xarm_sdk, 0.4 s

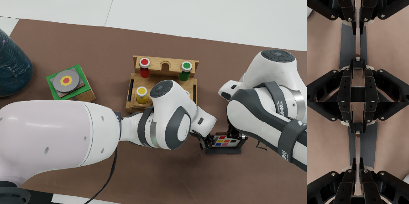R 409 -234 95, -27 -3 -96, 96 13 -27, 7. L 389 -173 52, -13 -59 -79, -96 -13 26, 19. Camera 181 24 777, 42 4 -91, 13 -99 1
right.set_servo_cartesian([408.6, -233.6, 95.3, -164.5, -0.3, 97.5])
right.set_gripper_position(67)
left.set_servo_cartesian([389.0, -173.1, 52.3, 162.0, -33.3, -72.1])
left.set_gripper_position(184)

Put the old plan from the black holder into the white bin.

right.set_servo_cartesian([417.8, -228.4, 128.8, -164.5, -0.2, 97.4])
right.set_gripper_position(0)
left.set_servo_cartesian([384.8, -167.3, 40.4, 162.1, -33.5, -72.1])
left.set_gripper_position(0)
